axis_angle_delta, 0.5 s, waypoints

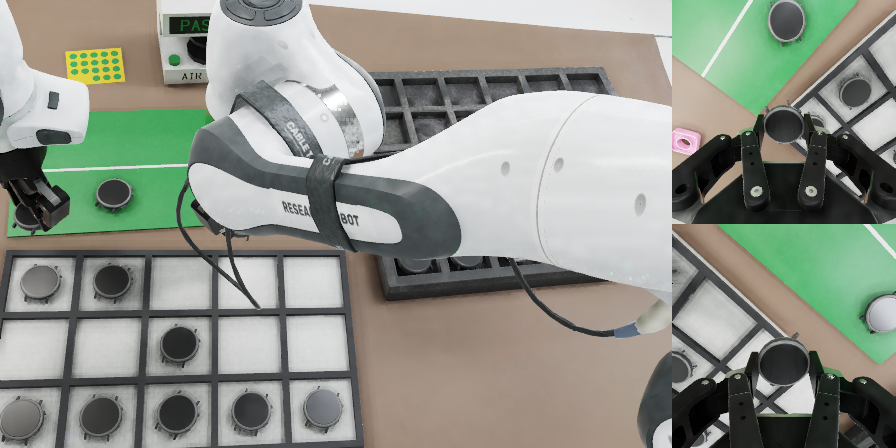R 465 -17 93, -2 2 -100, 72 -69 -2, 46. L 467 224 90, 0 -1 -100, -68 -74 1, 46. Camera 3 -1 858, 51 -15 -85, -4 -99 15

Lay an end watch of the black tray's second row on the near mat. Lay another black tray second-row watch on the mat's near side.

right position: 8.2 1.1 -3.5; rotation: -0.88 -0.41 0.23 1.4; gripper: 0.6
left position: 6.5 0.4 -4.6; rotation: 0.85 -0.29 -0.45 1.2; gripper: 0.6
